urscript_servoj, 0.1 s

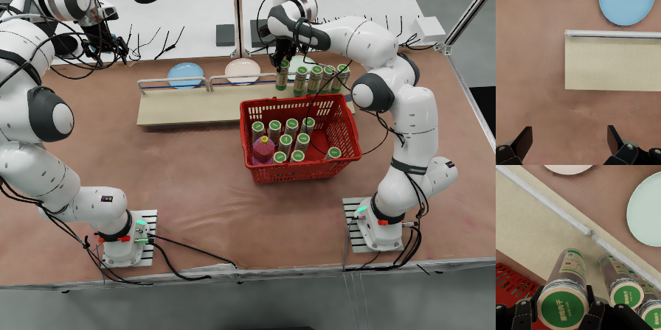R joints 21 40 13 -61 -8 93 -3, 620 -183 259, -12 -5 -99, 57 -82 -3, 53. L joints -2 3 0 -96 0 93 -4, 549 496 398, -9 0 -100, 1 -100 0, 89. Camera -293 11 1165, 44 -1 -90, -6 -100 -2
servoj([0.3630, 0.7017, 0.2255, -1.0612, -0.1429, 1.6278, -0.0522]) # right
rq_move(102) # right
servoj([-0.0338, 0.0577, 0.0008, -1.6791, -0.0053, 1.6155, -0.0729]) # left
rq_move(0) # left

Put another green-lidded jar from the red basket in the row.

servoj([0.3453, 0.6895, 0.2212, -1.1308, -0.1594, 1.6984, -0.0947]) # right
rq_move(219) # right
